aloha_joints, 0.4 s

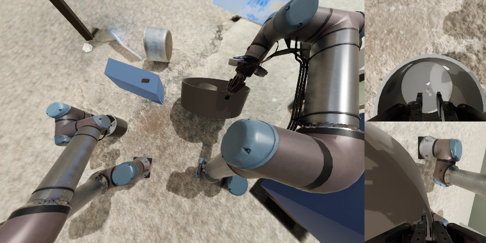R joints 75 -72 69 -35 -78 -100, 417 -216 365, -69 42 -59, -66 -1 76, 6. L joints 111 -101 133 -121 -90 -8, 280 550 120, -1 0 -100, -50 87 0, 26. Camera 152 -31 837, 25 5 -97, 6 -100 -4
[1.936, -1.757, 2.315, -2.112, -1.569, -0.148, 0.29, 1.307, -1.254, 1.209, -0.608, -1.358, -1.747, 0.07]

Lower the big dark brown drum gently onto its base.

[1.935, -1.813, 2.249, -1.994, -1.569, -0.148, 0.30, 1.306, -1.253, 1.213, -0.616, -1.351, -1.747, 0.00]
